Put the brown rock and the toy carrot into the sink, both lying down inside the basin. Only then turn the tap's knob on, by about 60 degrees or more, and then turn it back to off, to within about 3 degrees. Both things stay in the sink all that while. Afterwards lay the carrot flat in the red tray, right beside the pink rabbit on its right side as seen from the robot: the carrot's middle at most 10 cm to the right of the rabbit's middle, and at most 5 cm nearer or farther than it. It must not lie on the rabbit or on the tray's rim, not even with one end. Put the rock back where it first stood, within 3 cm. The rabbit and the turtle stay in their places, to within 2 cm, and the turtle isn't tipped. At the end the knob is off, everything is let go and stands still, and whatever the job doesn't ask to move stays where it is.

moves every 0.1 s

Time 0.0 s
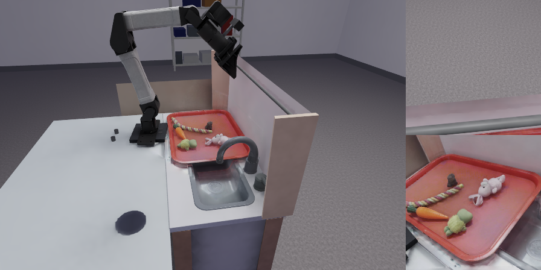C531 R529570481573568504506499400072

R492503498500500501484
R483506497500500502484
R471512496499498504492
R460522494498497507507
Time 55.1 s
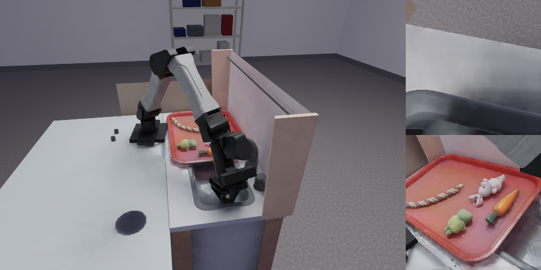C531 R519644387521588457407505464024

R498500501501500500477
R498500501501500500477
R499500501
R499500502
R499500502
hold
R499500502
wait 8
R502481497498500499490
R505461493496500497490
R500447492498500496490
R498433488498500494490
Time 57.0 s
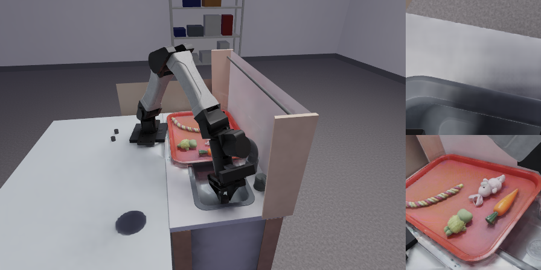C531 R517641390519590461407504464024

R492425486499499493490
R484423484500499492490
R474431494504498494490
R468441506507497495490
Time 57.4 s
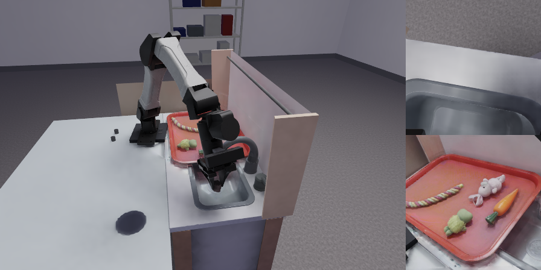C531 R509625388521591465406510469024

R470456526508495497490
R473466540509494498490
R482472559506492498490
R489477573505491499490
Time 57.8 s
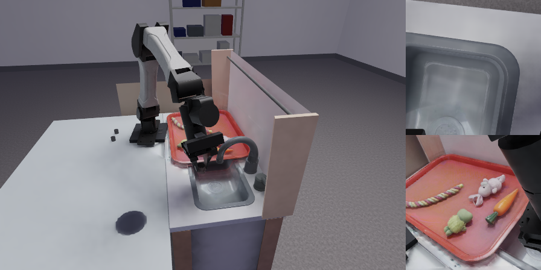C531 R498618401521595475406513469024

R495479577501491499490
R500478575497493498490
R503479571494496497490
R503481569493498497490
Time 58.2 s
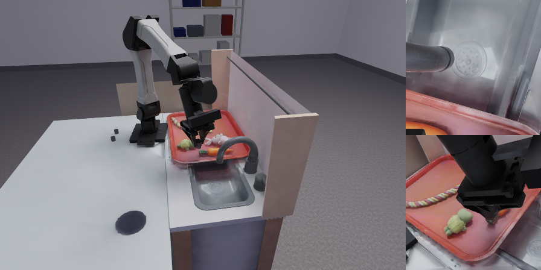C531 R497614430523595480410513459024

R506483567492500497490
R508485566492502497490
R512487561491504497490
R514490557490506497490
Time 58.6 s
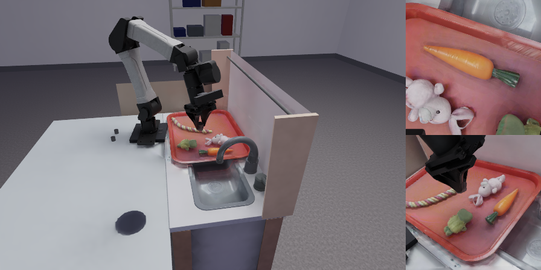C531 R499612456525594477414511450024

R515498552490508497490
R514506550490509498490
R518510547491511495490
R524512545491511492490
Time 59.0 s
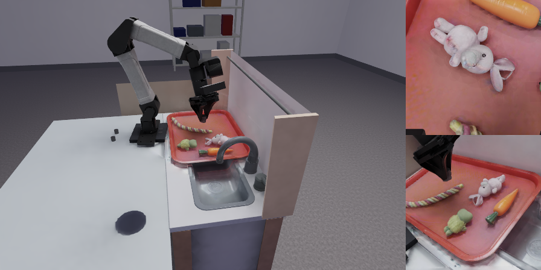C531 R502615477524592470415505448024

R523516533493511491490
R522517524494510490490
R523516512497509489490
R525515506498507488490
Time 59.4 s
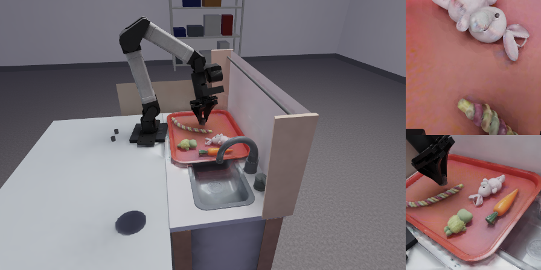C531 R501624484520591463412500452024

R526510505499504488490
R526507505500502488490
R527503505500501488490
R526501504500501489490
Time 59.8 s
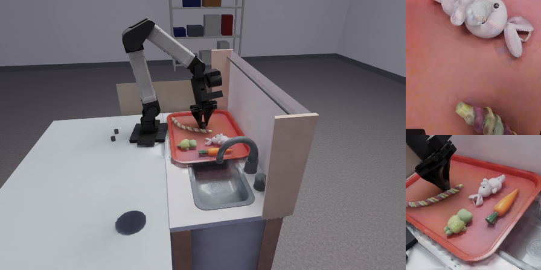C531 R501628484521590462411502455024

R525498504500500490490
R523498504501500491490
R521498505501500492490
R521498505501500492490
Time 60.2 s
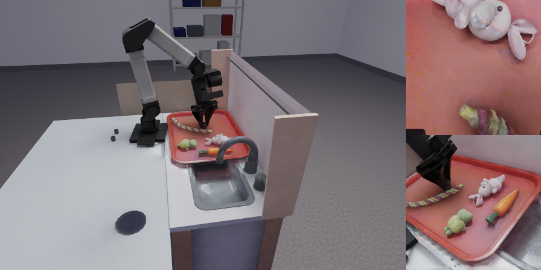C531 R502628484523589461411503455024

R520498505501500492490
R520498505501500492490
R519498505501500493490
R500500500500500500490
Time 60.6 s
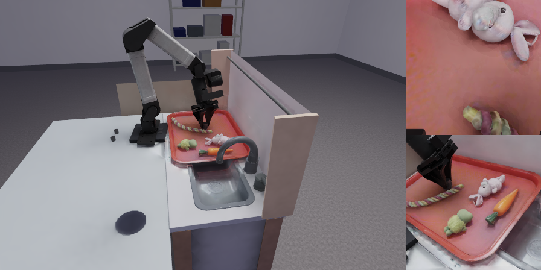C531 R503628484524589461411504455024

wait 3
R503492501500500499490
R505484501
R509484502
R513484503500500500490
R519488505501500498490
R523493506501500496490
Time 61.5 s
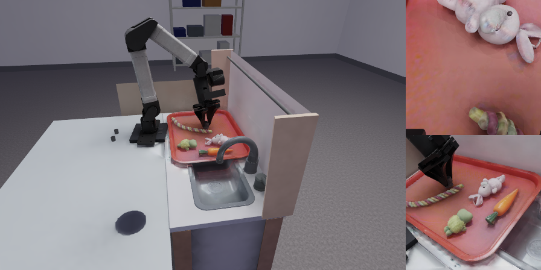C531 R505628484522589461411502455024

R515497505501500497490
R512499504501500497490
R511499503501500497490
R511499503501500497490
R511499503501500497490
R511499503501500497490
R511499503501500497490
R511499503501500497490
R511499503501500497490
R511499503501500497490
R511499503501500497490
R511499503501500497490
R511499503501500497531
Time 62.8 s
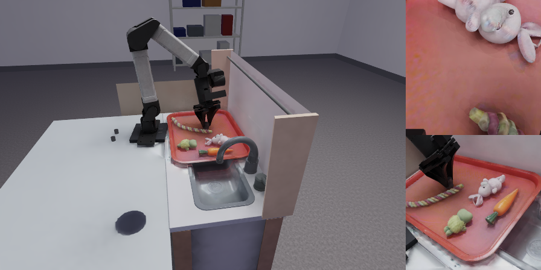C531 R505628484521589460411501455024

R511499503501500497531
R511499503501500497529
R511496503501500496508
R510494503501500496500
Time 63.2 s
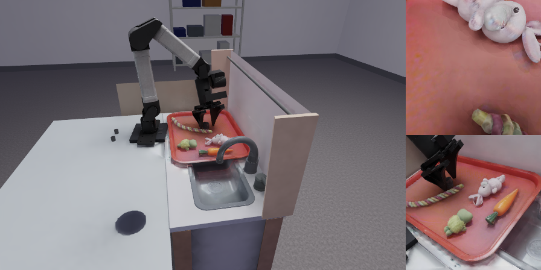C531 R506629485521589460411501455054

R508494502501500497500
R507495501
R506495502
R505495502
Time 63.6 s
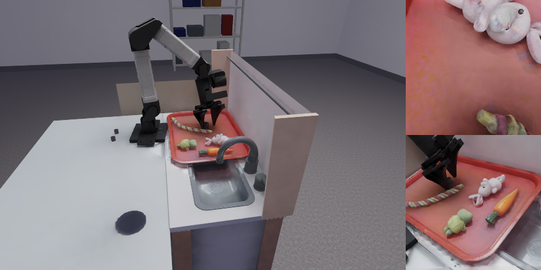C531 R507629485523589461411503455053

R504496501
R501498500
hold
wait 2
R502485501501499498500
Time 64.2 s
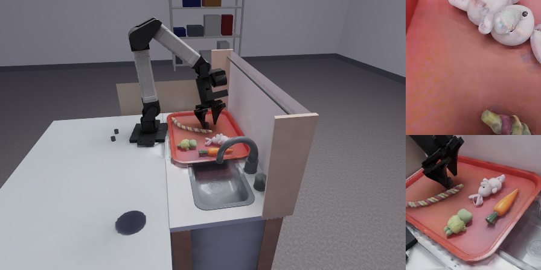C531 R508628485524589461411504455053

R505471502501499496500
R501457506503499497500
R492451509503498500500
R476456513506498506521
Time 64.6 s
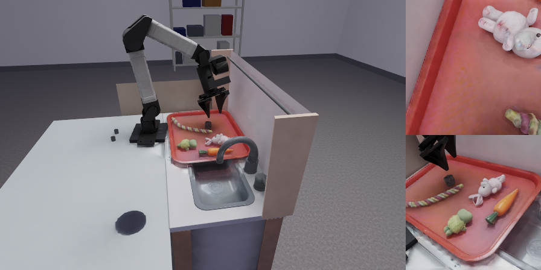C531 R513614488533587464412515455058

R463464519508498511521
R460483516507499516510
R463498512505500518500
R470507505503500516500
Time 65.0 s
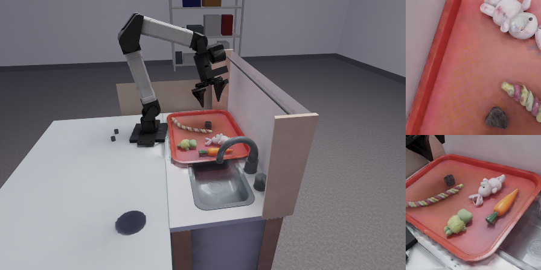C531 R508606493529591472412513454074

R476509502501500513500
R482507501500500510500
R485506500500500508500
R487506500500500508500
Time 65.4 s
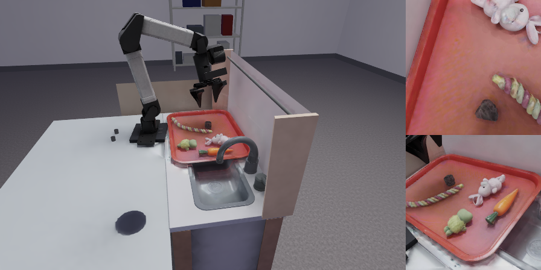C531 R506607493525593473412510454074

R488505500500500507500
R490505500499500506500
R493502500500501504500
R497501500
